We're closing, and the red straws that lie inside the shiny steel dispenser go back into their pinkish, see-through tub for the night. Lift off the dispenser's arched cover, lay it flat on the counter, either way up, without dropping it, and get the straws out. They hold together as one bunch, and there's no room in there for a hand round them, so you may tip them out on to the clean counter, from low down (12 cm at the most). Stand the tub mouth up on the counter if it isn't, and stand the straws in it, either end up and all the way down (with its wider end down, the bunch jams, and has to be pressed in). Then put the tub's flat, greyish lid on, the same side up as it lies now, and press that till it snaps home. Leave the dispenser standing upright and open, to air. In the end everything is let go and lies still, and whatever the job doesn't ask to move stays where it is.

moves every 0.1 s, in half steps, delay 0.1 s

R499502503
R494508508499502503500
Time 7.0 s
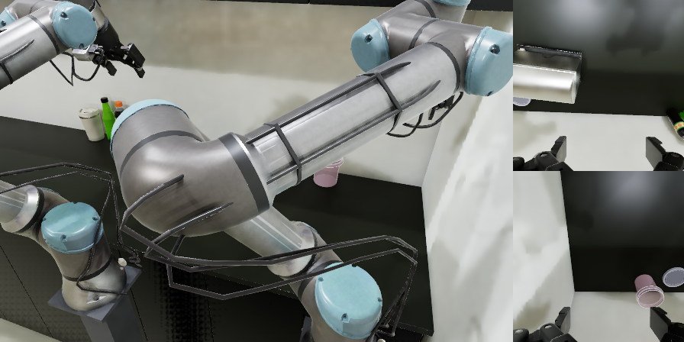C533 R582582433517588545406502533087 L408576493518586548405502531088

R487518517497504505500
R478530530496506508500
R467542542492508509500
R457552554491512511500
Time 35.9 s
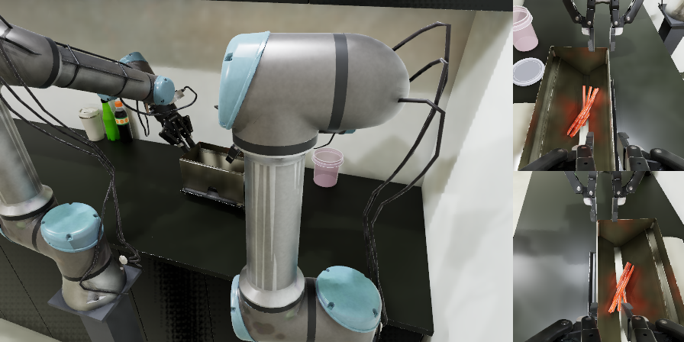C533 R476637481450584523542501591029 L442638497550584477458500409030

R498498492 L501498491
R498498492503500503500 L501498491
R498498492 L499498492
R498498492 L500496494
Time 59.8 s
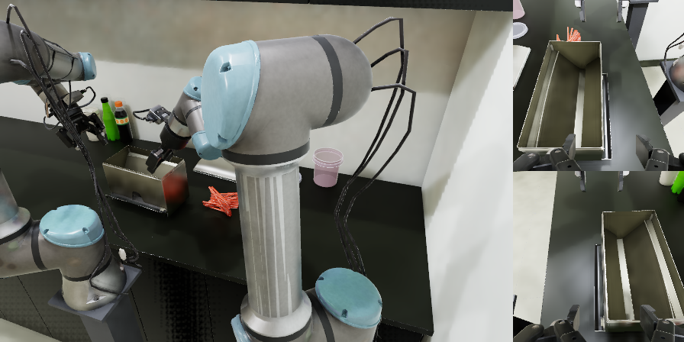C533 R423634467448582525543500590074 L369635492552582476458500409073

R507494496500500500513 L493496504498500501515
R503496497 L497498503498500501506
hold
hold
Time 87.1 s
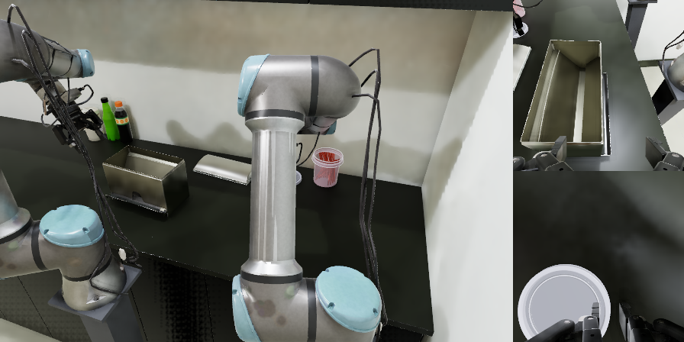C533 R512683520500600500407500465025 L368634493552582475458500409088

R500510500
R500512500
R500510500
R500508500
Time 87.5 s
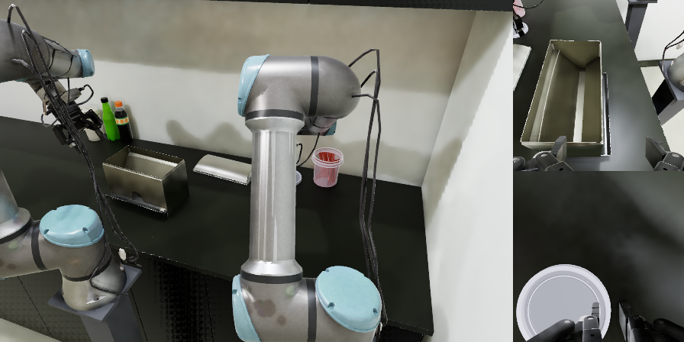C533 R512683520500600500407500465025 L368634493552582475458500409088

R500506500
R500506500
R500504500
hold
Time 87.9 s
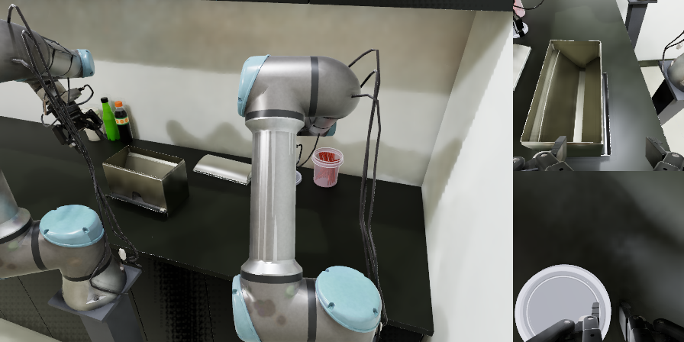C533 R512684520500600500407500464025 L368634493552582475458500409088

hold
R500502500500500500474
R500500500500500500474
R500500500500500500474
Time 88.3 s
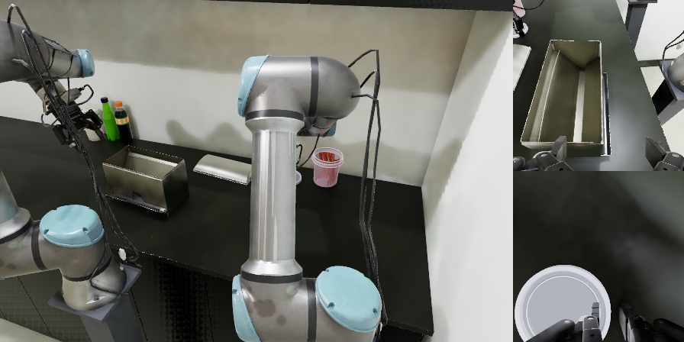C533 R512684520500600500407500464025 L368634493552582475458500409088

hold
R499500498498500501482
R499500498498500501489
R499500498498500501490
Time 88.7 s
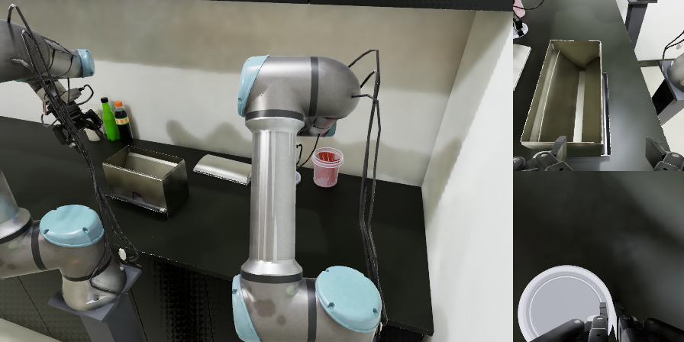C533 R512684520500600500407500464010 L368634493552582475458500409088

R499502498498500501490
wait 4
R499478498
R499456498
R499416498
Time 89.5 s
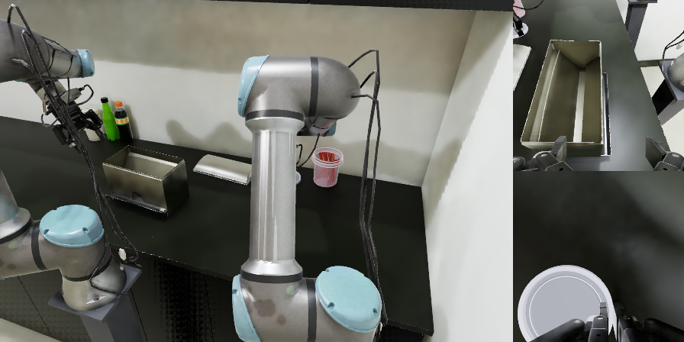C533 R512684520500600499407500464009 L368634493552582475458500409088

R501378502
R499350503
R499334503
R499326503
